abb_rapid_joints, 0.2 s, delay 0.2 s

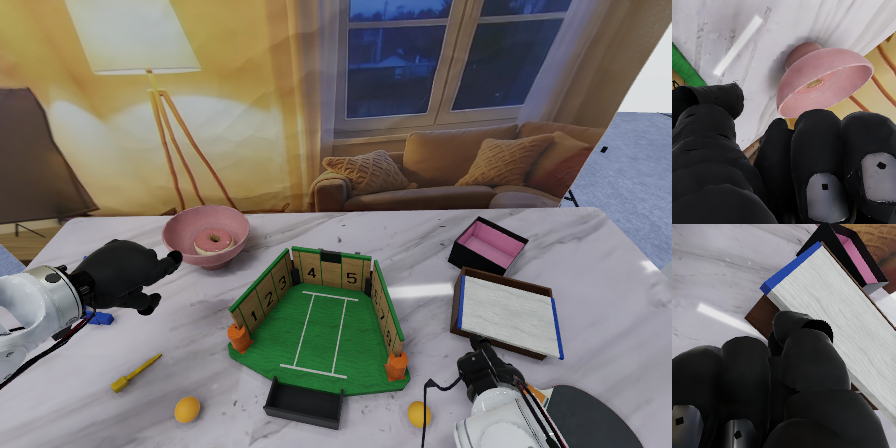R joints -109 -83 81 -110 61 1 -62, 419 -264 75, 100 -8 -1, 1 0 100, 0, tips -42 -125 185, -36 -129 187, -50 -116 104, -25 -109 113, -14 -106 107. L joints 86 -12 -61 -115 46 4 -10, 464 294 195, 26 -14 -96, 96 -11 27, 32, tips -24 117 209, -10 148 210, -23 116 122, -2 109 119, 11 106 111. Camera 164 -9 619, 72 1 -69, 0 -100 -2
T_ROB_R: MoveAbsJ [-109.5,-83.0,81.0,-109.7,60.6,1.1,-62.5], vmax, fine, tool0;
T_ROB_R: g_MoveTo 0.0;
T_ROB_R: Set_thumb [-42.3,-124.6,184.9];
T_ROB_R: Set_index [-35.7,-128.6,187.3];
T_ROB_R: Set_middle [-49.9,-116.0,103.8];
T_ROB_R: Set_ring [-25.5,-108.8,112.9];
T_ROB_R: Set_little [-14.1,-106.5,107.4];
T_ROB_L: MoveAbsJ [85.7,-12.1,-60.9,-114.7,46.4,4.3,-10.3], vmax, fine, tool0;
T_ROB_L: g_MoveTo 32.4;
T_ROB_L: Set_thumb [-23.7,117.3,209.2];
T_ROB_L: Set_index [-10.0,147.6,209.7];
T_ROB_L: Set_middle [-23.3,116.4,121.8];
T_ROB_L: Set_ring [-2.4,109.5,119.3];
T_ROB_L: Set_little [11.2,106.1,111.4];

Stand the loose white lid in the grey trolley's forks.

T_ROB_R: MoveAbsJ [-109.3,-83.1,81.3,-109.7,60.6,1.1,-62.5], vmax, fine, tool0;
T_ROB_R: Set_thumb [-42.1,-124.7,184.8];
T_ROB_L: g_MoveTo 33.7;
T_ROB_L: Set_thumb [-23.6,117.4,209.1];
T_ROB_L: Set_index [-9.8,147.3,209.5];
